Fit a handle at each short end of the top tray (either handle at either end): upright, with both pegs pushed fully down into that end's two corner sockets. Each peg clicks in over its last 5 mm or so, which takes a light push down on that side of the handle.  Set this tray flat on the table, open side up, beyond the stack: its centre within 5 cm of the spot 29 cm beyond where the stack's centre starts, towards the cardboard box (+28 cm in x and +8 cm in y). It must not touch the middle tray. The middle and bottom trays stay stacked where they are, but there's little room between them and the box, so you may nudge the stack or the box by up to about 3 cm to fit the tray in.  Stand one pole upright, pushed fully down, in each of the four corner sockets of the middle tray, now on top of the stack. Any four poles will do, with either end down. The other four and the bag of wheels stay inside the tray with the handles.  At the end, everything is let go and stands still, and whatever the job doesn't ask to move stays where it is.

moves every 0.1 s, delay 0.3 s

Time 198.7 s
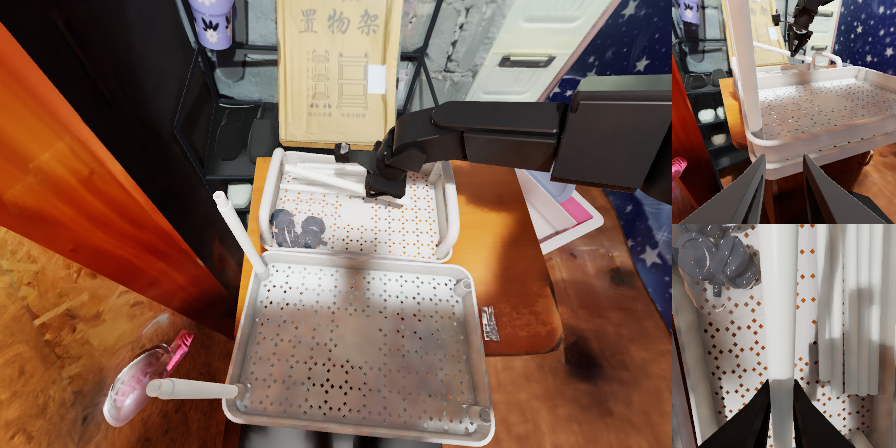C560 R517624341467593514515491598016e594543303 L460628232540510591592501460029e418558150

R518467464500497520490
R520468465500497519490
R521468467500498518490
R520467468500498519490
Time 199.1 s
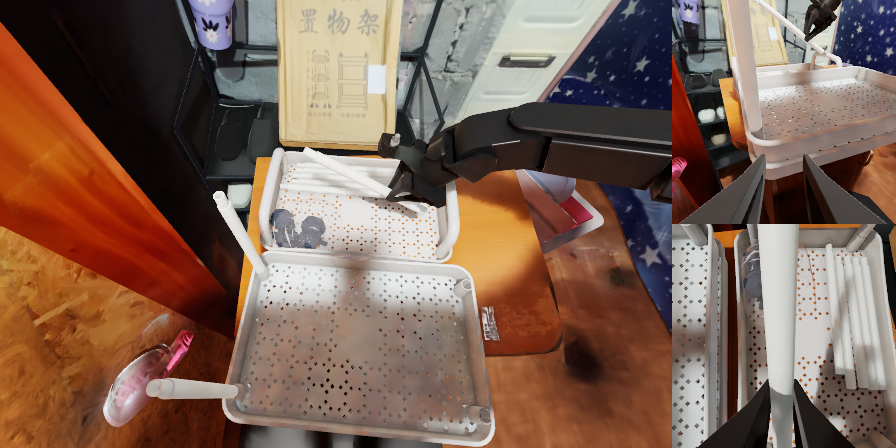C560 R524611328441580512512494599016e613538291 L460628232540510591592501460029e418558150

R521469464500498519490
R523471463501499518490
R520478463500499514490
R517485466500499511490
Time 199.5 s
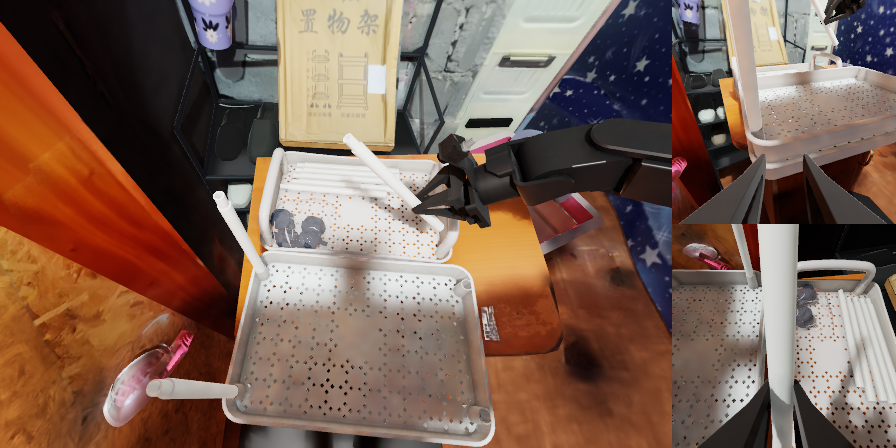C560 R530600316422562509509497600016e626535278 L460628232540510591592501460029e418558150

R513486467500498511490
R510491478499500506490
R510494479500500505490
R509493472501499508490
